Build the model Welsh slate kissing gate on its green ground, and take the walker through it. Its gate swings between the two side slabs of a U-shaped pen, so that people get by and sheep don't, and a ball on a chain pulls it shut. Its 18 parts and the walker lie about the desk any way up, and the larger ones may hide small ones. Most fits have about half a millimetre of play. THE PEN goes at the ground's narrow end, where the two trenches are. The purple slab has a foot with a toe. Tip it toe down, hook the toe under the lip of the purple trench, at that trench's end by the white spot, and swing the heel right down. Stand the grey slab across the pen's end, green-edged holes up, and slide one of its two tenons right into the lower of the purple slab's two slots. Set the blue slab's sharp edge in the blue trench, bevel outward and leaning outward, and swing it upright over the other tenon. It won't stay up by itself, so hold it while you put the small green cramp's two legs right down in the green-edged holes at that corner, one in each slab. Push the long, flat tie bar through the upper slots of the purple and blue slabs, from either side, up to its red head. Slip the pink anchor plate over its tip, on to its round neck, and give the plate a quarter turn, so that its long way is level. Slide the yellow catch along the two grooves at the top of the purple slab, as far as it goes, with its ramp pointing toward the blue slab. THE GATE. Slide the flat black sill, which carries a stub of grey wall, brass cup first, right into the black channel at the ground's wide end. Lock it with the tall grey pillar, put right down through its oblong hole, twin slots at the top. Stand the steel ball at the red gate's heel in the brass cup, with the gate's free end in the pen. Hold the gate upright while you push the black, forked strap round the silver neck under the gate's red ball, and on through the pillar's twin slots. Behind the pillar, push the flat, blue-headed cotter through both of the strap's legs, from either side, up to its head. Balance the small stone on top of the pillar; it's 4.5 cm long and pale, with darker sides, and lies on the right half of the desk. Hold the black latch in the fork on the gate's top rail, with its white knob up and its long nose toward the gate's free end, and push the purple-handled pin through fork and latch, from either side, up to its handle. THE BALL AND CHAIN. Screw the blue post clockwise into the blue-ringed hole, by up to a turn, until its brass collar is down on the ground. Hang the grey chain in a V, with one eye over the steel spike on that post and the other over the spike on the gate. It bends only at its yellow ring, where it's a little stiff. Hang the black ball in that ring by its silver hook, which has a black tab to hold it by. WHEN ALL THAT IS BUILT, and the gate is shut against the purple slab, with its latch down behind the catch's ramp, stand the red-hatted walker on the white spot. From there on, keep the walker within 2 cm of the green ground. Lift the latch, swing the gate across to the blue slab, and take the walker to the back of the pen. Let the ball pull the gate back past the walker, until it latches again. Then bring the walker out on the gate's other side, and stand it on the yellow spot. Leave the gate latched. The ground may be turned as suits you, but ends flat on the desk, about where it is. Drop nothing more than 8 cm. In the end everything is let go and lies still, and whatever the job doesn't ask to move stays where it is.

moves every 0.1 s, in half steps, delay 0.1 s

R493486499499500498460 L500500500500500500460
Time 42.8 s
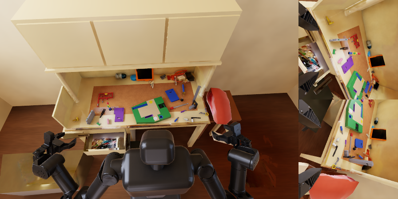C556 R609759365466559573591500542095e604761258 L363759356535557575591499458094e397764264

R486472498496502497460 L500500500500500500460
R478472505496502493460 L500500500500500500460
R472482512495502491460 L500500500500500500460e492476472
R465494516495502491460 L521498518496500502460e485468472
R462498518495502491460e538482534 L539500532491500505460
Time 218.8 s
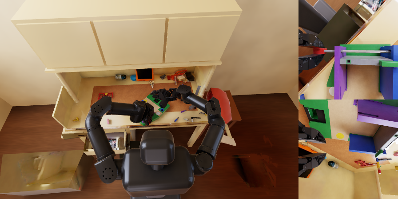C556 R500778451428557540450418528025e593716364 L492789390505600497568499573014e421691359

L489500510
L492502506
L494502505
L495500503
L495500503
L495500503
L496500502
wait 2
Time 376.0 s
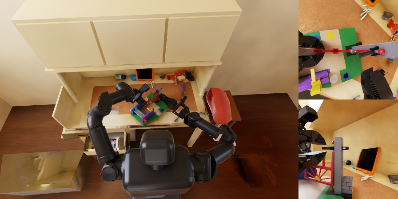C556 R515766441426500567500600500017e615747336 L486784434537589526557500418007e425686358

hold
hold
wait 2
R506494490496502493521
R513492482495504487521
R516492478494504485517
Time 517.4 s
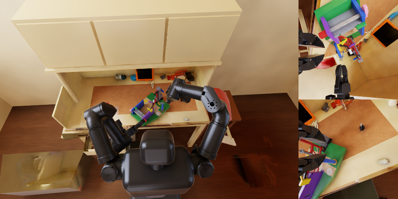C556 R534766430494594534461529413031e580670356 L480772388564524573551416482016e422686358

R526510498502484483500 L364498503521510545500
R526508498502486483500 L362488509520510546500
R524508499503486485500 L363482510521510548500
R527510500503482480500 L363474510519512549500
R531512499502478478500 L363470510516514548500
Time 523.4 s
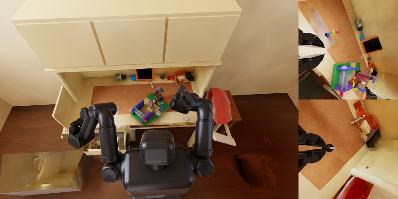C556 R565790449538572558584500446005e564681365 L407761394546557568583500444016e432677356

R501496502
hold
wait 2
L477480499502490499500
L453458497504480498500
L411456499507456496500
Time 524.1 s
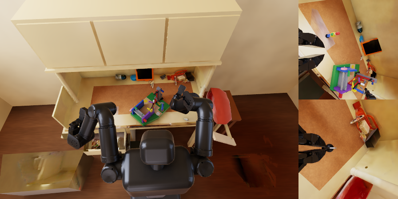C556 R565790449538572559584500446005e564681365 L404759394543557570585499448016e432675355

L381468501510436493500
L370488484509428491500
L370500471506428490500e470476473
L377514451503430489500e466478473
L385520440503432489500
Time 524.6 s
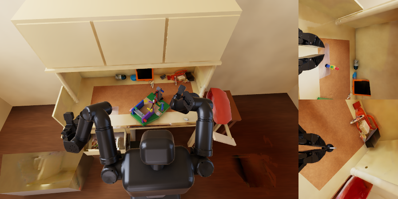C556 R565790449538572559584500446005e564681365 L373754390499550586600496503016e428669350

L395532424502432487500
L407538418500434487500
L425546404499434485500
L437550397496436484500e466486470
L455558388495438482500e464486469
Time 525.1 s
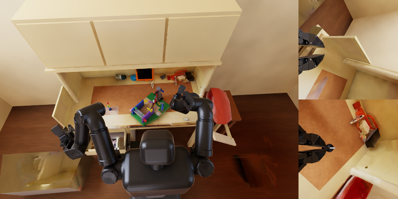C556 R565790449538572559584500446005e564681365 L347763369453553571579488561016e421667345

L469556388497440481500
L486562383494442480500
L498562384494442480500
L516564383494444480500
L529564388493446479500
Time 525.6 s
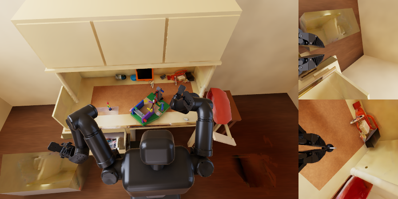C556 R565790449538572559584500446005e564681365 L340777338432564535532483593016e413665339

L546564390492446477500
L558560395492446477500
L573560403493448474500
L581558408493450474500
L594554417493450474500e482508491
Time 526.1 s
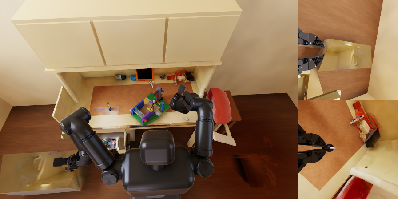C556 R565790449538572559584500446005e564681365 L353792309438579497481489598016e406665334

L602550424493450474500e481512494
L613546436494452471500
L619542442494454471500
L625536459496454471500
L632532467496454471500
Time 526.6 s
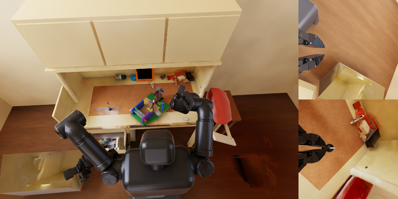C556 R565790449538572559584500446005e564681365 L380803290466589469439505579016e401668330

L634526484498454470500
L638522491497454468500
L637516507499456469500
L637510516499456469500
L634504532501456468500
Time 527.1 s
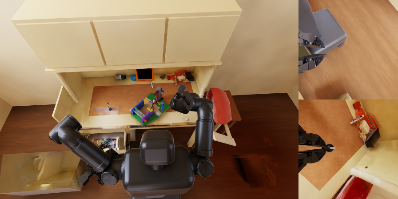C556 R565790449538572559584500446005e564681365 L414809287507591460416527546016e394671325

L631498540503456467500
L626492556503456467500
L622488565503456467500
L611484579508456469500
L606478587508456469500e462536457
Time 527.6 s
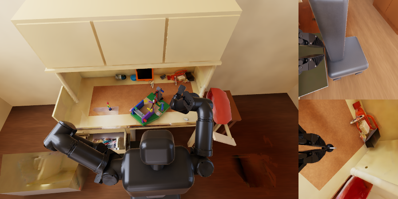C556 R565790449538572559584500446005e564681365 L447807299547584472415552511016e386677319

L594470598508456469500e463538456
L585466607510456468500
L571464614513456468500
L562462619513456468500
L544458624516456469500
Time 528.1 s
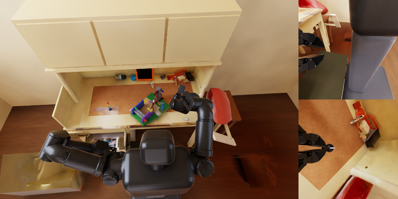C556 R565790449538572559584500446005e564681365 L469799325574567503434574485016e378686310

L533456627516454471500
L513456629517454473500
L502454630517454473500
L483458628519454476500
L471458626519452476500
